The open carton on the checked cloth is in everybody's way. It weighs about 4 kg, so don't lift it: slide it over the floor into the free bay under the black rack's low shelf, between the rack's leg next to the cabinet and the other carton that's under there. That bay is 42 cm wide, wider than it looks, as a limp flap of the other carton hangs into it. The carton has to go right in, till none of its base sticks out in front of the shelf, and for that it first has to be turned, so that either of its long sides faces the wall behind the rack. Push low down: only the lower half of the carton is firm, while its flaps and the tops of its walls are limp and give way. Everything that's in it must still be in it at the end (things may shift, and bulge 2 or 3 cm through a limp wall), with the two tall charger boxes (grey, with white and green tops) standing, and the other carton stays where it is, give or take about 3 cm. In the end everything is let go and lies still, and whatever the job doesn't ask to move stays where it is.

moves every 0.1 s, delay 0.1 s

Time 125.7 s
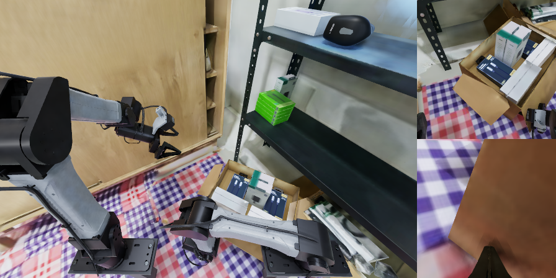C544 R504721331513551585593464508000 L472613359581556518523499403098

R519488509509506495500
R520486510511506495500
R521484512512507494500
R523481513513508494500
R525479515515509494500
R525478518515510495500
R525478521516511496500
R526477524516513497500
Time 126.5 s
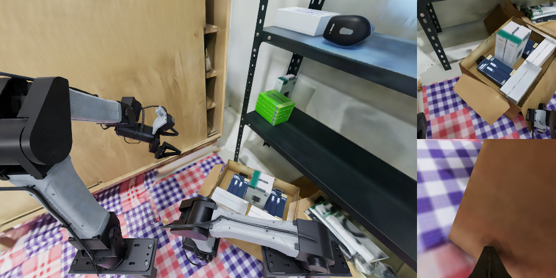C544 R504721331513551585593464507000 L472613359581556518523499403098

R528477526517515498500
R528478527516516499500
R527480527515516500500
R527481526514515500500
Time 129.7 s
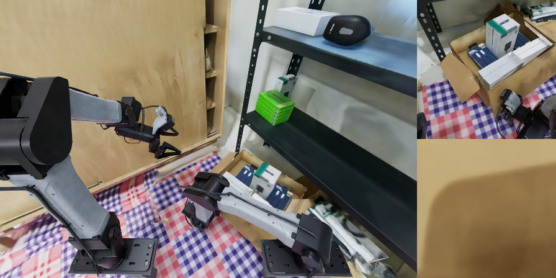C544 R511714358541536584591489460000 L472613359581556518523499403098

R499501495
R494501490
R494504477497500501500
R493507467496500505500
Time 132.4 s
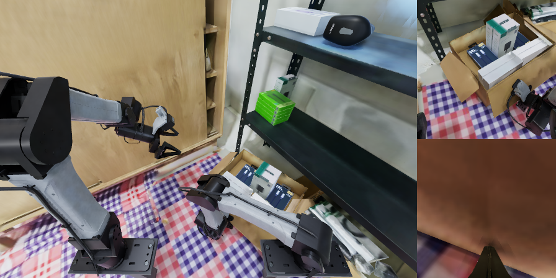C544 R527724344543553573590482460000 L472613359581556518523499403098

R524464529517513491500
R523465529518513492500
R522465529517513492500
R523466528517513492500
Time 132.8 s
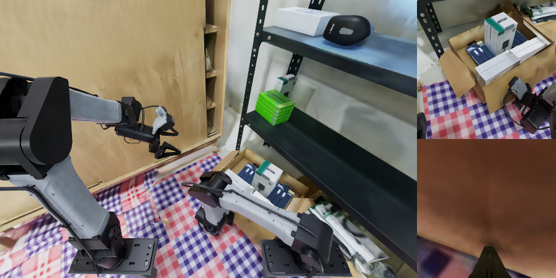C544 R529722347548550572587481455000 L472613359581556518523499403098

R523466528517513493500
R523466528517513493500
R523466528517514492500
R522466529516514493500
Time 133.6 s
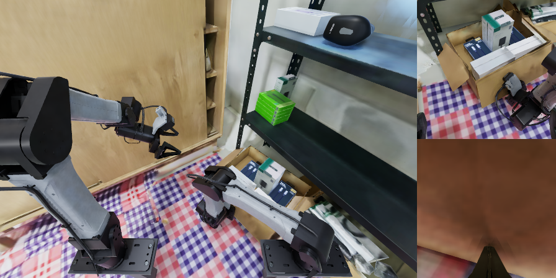C544 R533720353556545569582483445000 L472613359581556518523499403098

R522468530516513494500
R522468529515513494500
R521468529515513494500
R521468529515513495500
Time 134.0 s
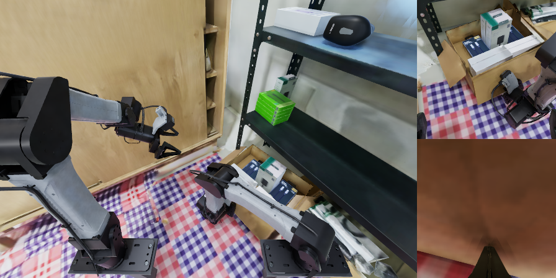C544 R534718357560542567578485440000 L472613359581556518523499403098

R521469529515512495500
R522469529515512495500
R522469529515512495500
R522469529515512495500
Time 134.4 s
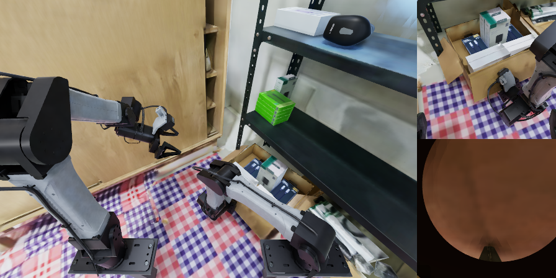C544 R536717360564541566575487435000 L472613359581556518523499403098

R500500500500500500500
R500500500500500500500
R500500496
R500500496
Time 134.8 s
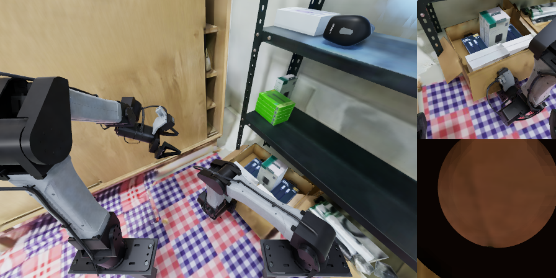C544 R536717360564540565575487435000 L472613359581556518523499403098

R494500493
R488500490
R484504483502503502540
R480507479503504505540
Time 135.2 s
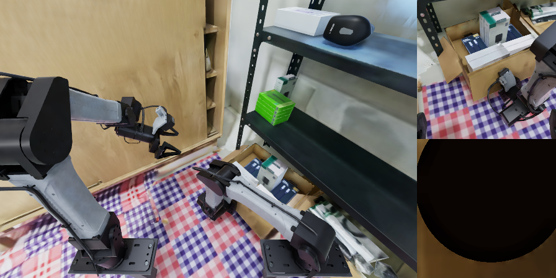C544 R537717357567540563573480435008 L472613359581556518523499403098

R489513476504509507540
R501519474503515508521
R513522482503517509511
R520521489504518510500
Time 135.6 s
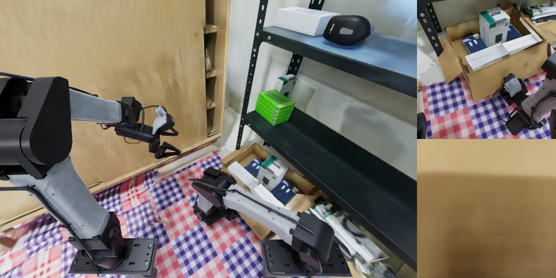C544 R536720350573538557568475431059 L472613359581556518523499403098

R519514498503513508500
R519509505502509506500
R514505507500505504500
R514502505497502500500
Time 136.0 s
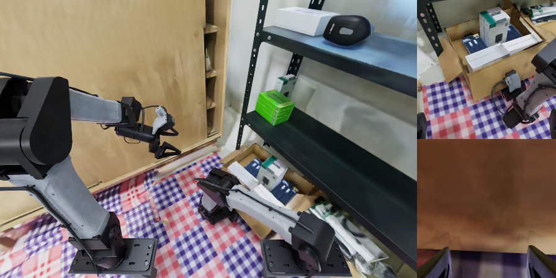C544 R542725350576541550560483422059 L472613359581556518523499403098

R512492507500500496500
R511484510503500493500
R511481512505500492500
R512479514506500492500
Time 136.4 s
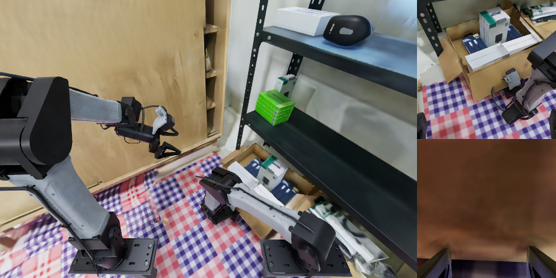C544 R545725350577541549560481422060 L472613359581556518523499403098

R513476516508500490500
R515473518509500489500
R516471520511500489500
R518470522512501489500
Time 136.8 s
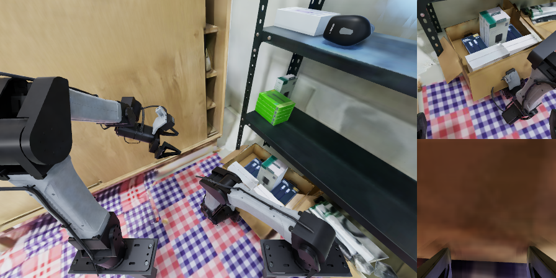C544 R545725350577541549560480423060 L472613359581556518523499403098

R521469524513501490500
R523468525514502490500
R524467527514503490500
R524467528514503491500
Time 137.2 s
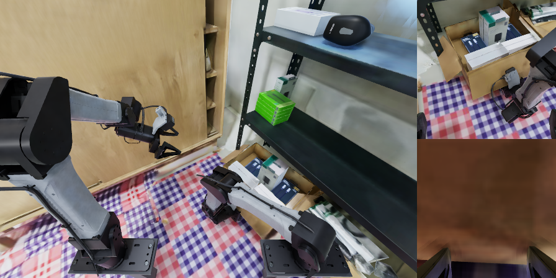C544 R546725351577539551560482422060 L472613359581556518523499403098

R524468527514504491500
R500500500500500500500
R500500500500500500500
R496501498
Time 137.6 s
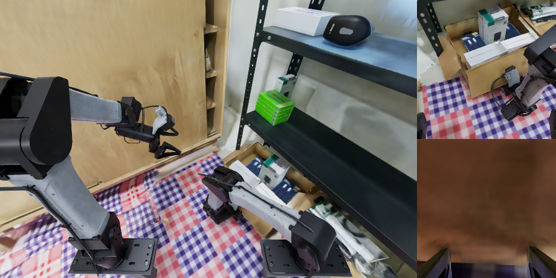C544 R548724351577537551560482422060 L472613359581556518523499403098

R496501498
R497502498
R498501499
R498501499
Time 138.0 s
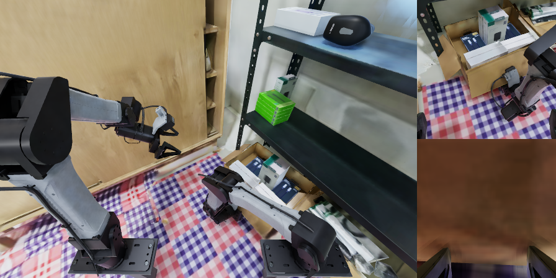C544 R548724351578537551559481422060 L472613359581556518523499403098

R498501499
R503497502504501500500
R507493506508502499500
R508489508509502497500
R509486510510501495500
R510483512511500494500
R511479514511500492500
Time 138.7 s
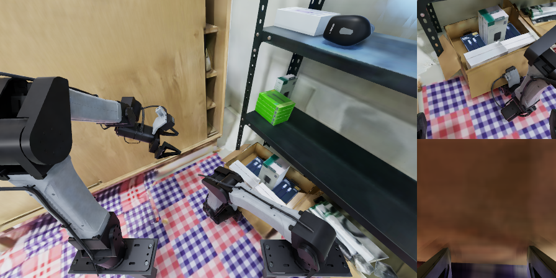C544 R548724351578537551559483421060 L472613359581556518523499403098

R513476515512500491500
R513474518514500490500
R516473519516500490500
R518472521518501491500
R520471522519502491500
R523470522519502491500
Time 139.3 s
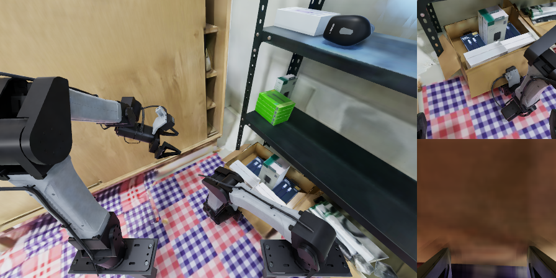C544 R548724352578535552560485421060 L472613359581556518523499403098

R524471522519503491500
R525470520516504490500
R524471520515504490500
R524472519514505491500
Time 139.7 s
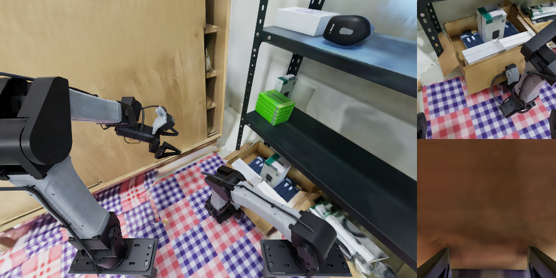C544 R550723355578530555560494420060 L472613359581556518523499403098

R525472518512506491500
R524473517512506492500
R525473518512506492500
R524473518511507493500
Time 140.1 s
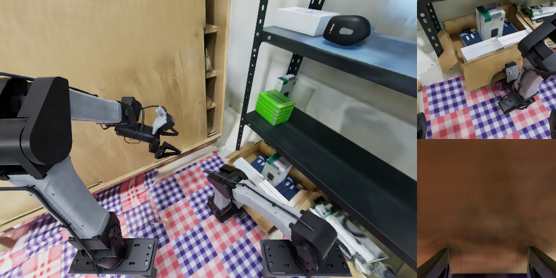C544 R553722357578525557559498419060 L472613359581556518523499403098

R500500500500500500500
R500500500500500500500
hold
hold
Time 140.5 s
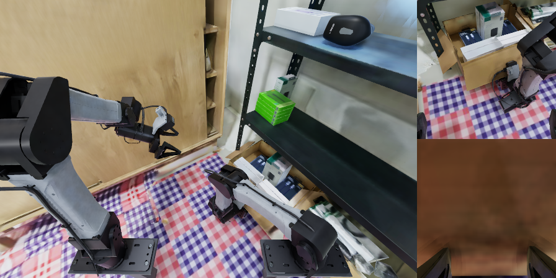C544 R554722356579523557559498419060 L472613359581556518523499403098

hold
R504495505505502502500
R508489509508504503500
R509484510507504500500
R509479512506505497500
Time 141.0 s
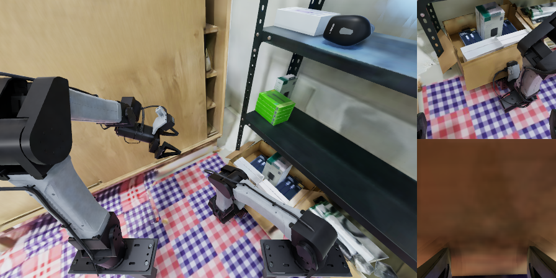C544 R554722357578523558559504420060 L472613359581556518523499403098

R509475516507505496500
R510470518509506494500
R513468519509506494500
R515466521510507494500
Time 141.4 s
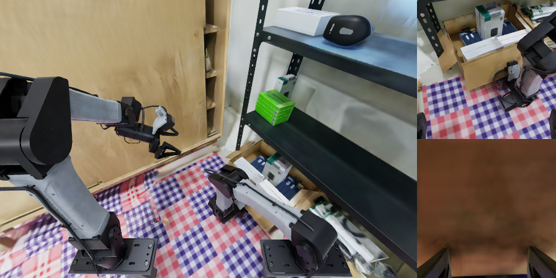C544 R554722357578524558559504419060 L472613359581556518523499403098

R518465522509508494500
R520465523507508494500
R522465525507509495500
R523465524505509493500
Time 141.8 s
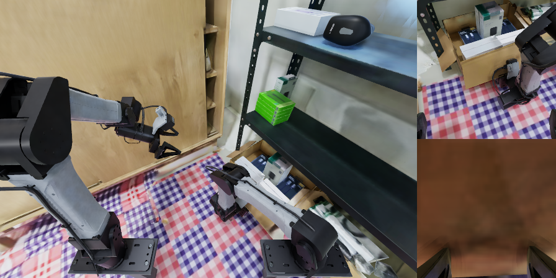C544 R556721358578526558558506419060 L472613359581556518523499403098

R525465524505509493500
R500500500500500500500
R500500500500500500500
R496501499
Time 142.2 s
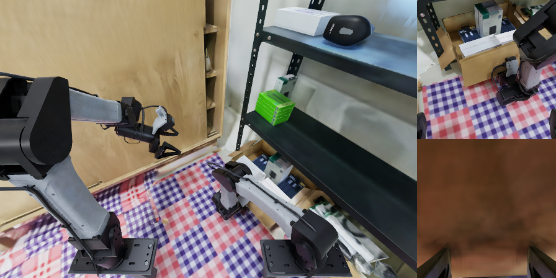C544 R557720359578526557558506418060 L472613359581556518523499403098

R496500499503501502500
R496500500503501502500
R497500500
R498500500
